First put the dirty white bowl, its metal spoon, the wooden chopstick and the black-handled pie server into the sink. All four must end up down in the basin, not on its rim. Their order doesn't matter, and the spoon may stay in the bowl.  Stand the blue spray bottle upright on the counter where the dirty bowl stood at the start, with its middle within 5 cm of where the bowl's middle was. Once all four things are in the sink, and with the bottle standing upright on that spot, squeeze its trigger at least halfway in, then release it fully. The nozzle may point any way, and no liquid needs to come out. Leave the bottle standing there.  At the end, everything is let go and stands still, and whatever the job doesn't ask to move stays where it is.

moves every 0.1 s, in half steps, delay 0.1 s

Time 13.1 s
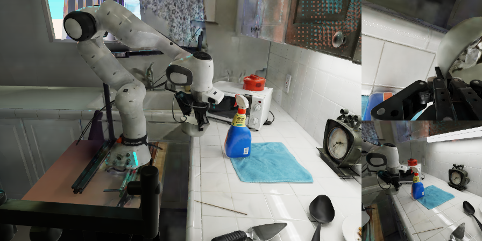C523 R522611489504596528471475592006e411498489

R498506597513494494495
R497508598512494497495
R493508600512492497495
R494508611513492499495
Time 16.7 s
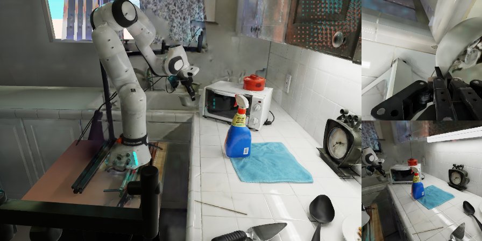C523 R521609593533592519473489596006e431493505

R544504572509504499495
R542506575509504503495
R542506580512502507495
R544506590513500508495
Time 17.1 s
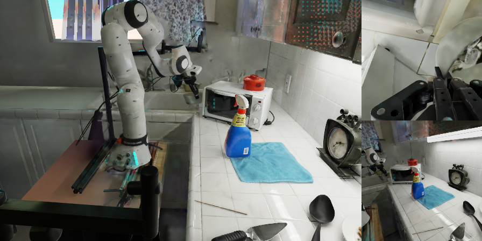C523 R527609603536591520475488596006e442493511

R535508575511500510495
R532512579514496510495
R528516584515492509495
R525516586516490506495
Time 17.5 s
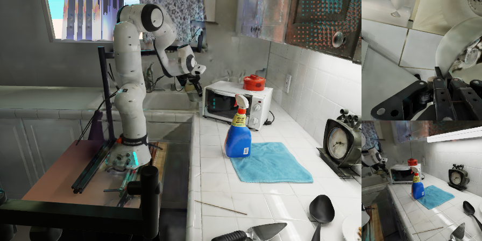C523 R534609614534590526474483595006e458494512

R520518578514492507495
R508518571513488506495
R499516565514486503495
R492514558513486501495
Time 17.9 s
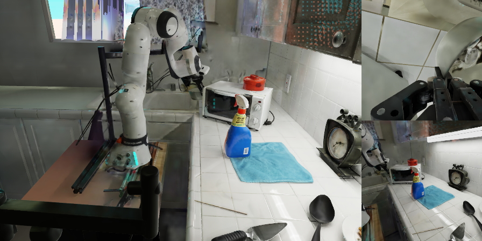C523 R538610625531589534469476592006e473498512

R489512550513488501495
R489510543510488501495e536518508
R490508535510490501495
R490508533510492501495
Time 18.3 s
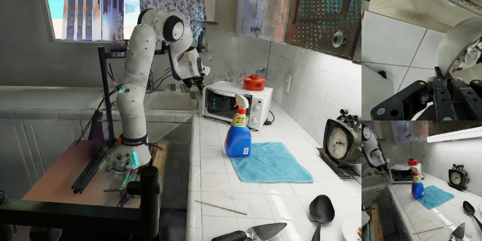C523 R538611631529588539464472589006e478501513

R489506531508492502495
R488506529507492500495
R487506528507492500495
R486506523507492500495
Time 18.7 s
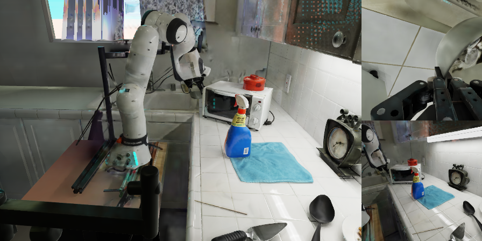C523 R538611634528587541462470588006e481502513

R486508516504494500495
R488508510
R488506508
R488506508
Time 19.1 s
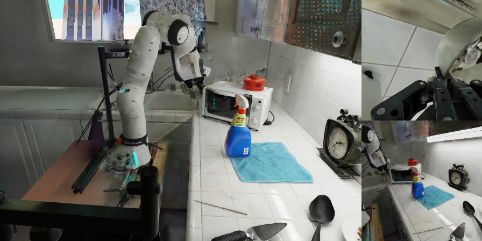C523 R538611635527586543461469587006e482503513

R490506507
R492506505
R492504503
R494502499
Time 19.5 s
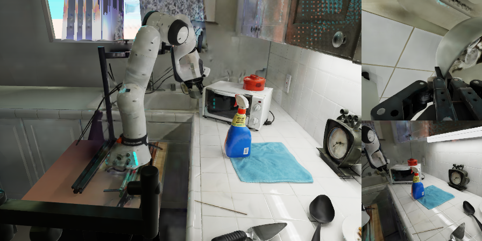C523 R537611636527586544460468586006e482503514

R498502497
R498502497
R500502496
R498500497
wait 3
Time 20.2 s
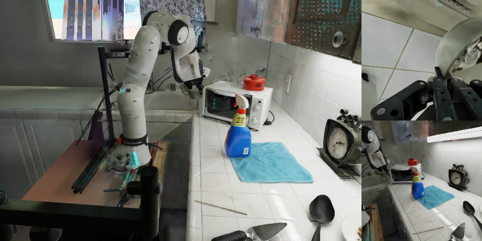C523 R536612636526586544460468586006e483503514

R479500519507488500495
R458502539514476503495
R440510555517464504495
R431516566518456505495
R449516554515464505495
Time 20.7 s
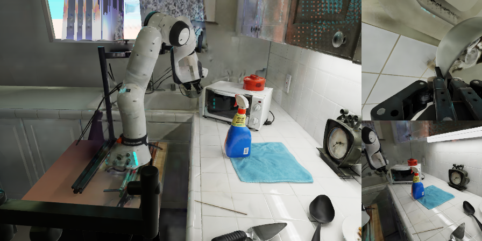C523 R528612642520583553449462578006e486505515

R452520555514462503495
R454522561516460502495
R462516558514464500495
R459522565514462500495
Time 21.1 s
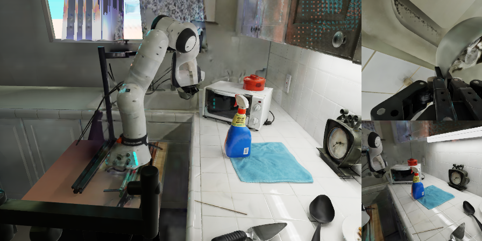C523 R519616648509580560437458566006e493511516

R456528569514460500495
R461526566512464500495
R459530572511464498495
R456536576509464496495
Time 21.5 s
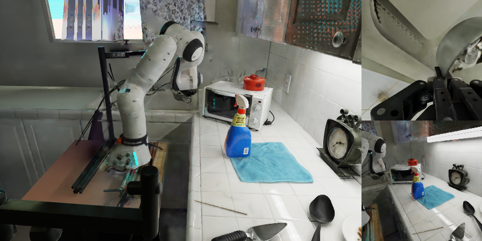C523 R513621654500577563428456554006e501518517

R456538576508464495495
R455542577507466493495
R455546577503466491495
R456548579501468487495
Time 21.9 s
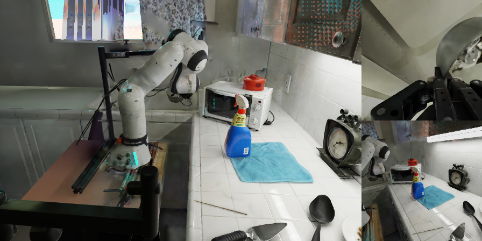C523 R502627663489575565418456537006e507528523

R475536561501476490495e511554550
R475538561501480490495
R475544561500480488495
R467550567499478487495
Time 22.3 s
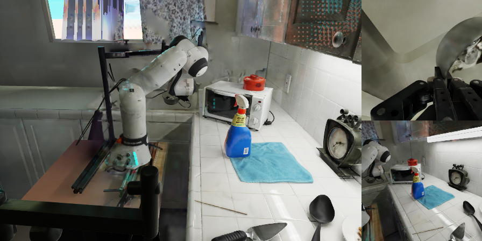C523 R496632670485575564413459527006e508535529

R477540556498484489495
R475546557498484489495
R475552557496484491495
R470562560496482491495
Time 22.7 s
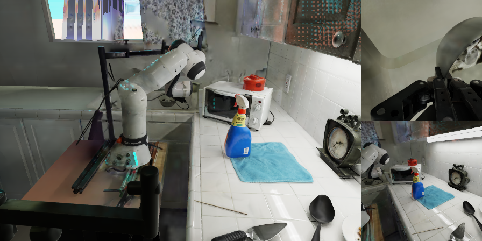C523 R489638677482576563410462520006e507540537

R480550551497486492495
R476554551497484492495
R474560552495482492495
R467566555495480492495
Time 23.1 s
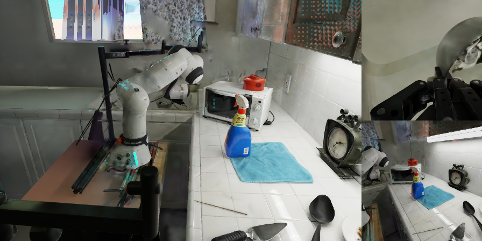C523 R482645682479577560407465513006e505547543

R477552546496486493495
R468554547493484497495
R466556546489480498495
R455560548486478500495
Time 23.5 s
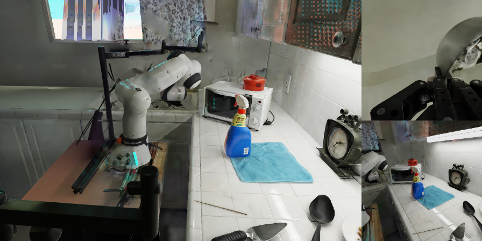C523 R475654688476580555405468506006e503556550

R466544543489484502495
R458546539484482505495
R459548532480480506495
R456546528477478505495
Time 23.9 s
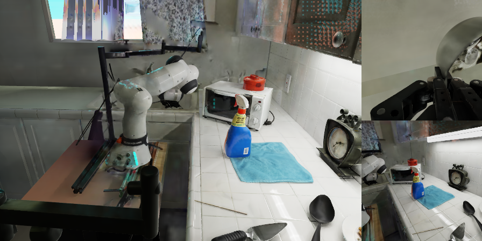C523 R468660691472584548405469500006e500563555

R467534526484482505495
R476534522486488504495
R486536516489492505495
R492538510491492504495
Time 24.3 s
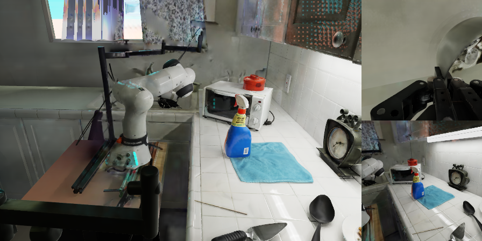C523 R462665694469587539405469496006e496568559

R494534506491494504495
R496530505492494503495e476520518
R498524504492494503495e478514517
R500522504494494502495
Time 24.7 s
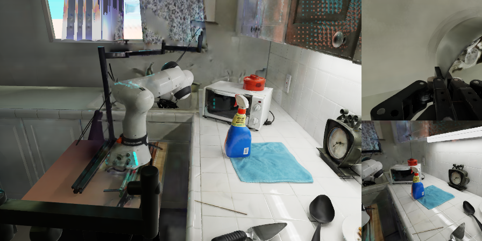C523 R460669694468588536405468495006e493571561

R504524502494496502495
R506526501495496503495
R507524500495496503495
R506520498495496503495
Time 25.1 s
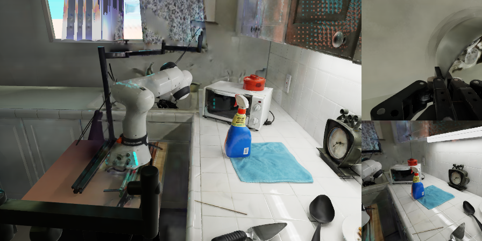C523 R460671695468588535405468494006e492572563

R504514500
R504510500
R504508500
R503508498
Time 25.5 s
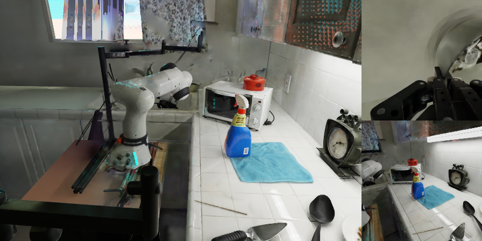C523 R460673695468588535405468494006e491573563

R503508501
R503506501
R500504500
hold
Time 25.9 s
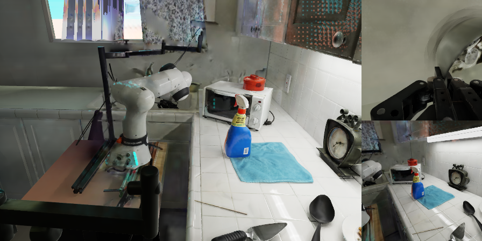C523 R461674695467589532406467493006e490574563

hold
hold
hold
hold
R500498500500500500531
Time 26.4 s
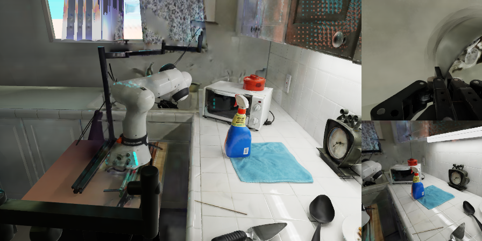C523 R461674695467589532406467493006e490574564

R500498500500500500531
R500498500500500500529
R499498498500500500519
R499498498500500500510
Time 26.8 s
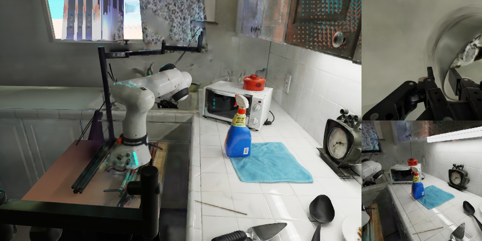C523 R461674695467589532406467494031e490574564

hold
hold
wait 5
R518460484503502501500
R535422470507502500500
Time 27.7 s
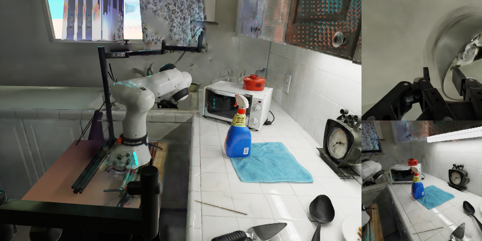C523 R461673695466588533406467493037e491574563

R561404465521508499500
R580402462534516497500
R588404455541522497500
R583404451543526496500
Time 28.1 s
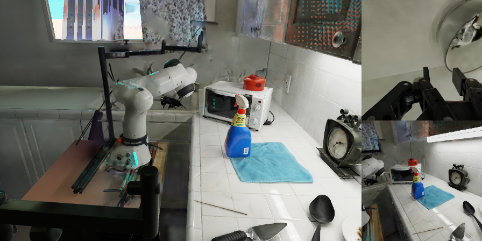C523 R472658695469582548406467494037e499565555

R579394442539528498500e540390426
R576382437535530499500
R580376424526530500500
R586374416518528502500
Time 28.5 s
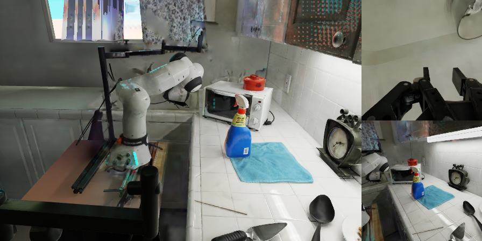C523 R486643690477569569406467501037e507554544

R581396412508526502500
R574420412502524503500
R563440416498522504500
R540458433498518504500
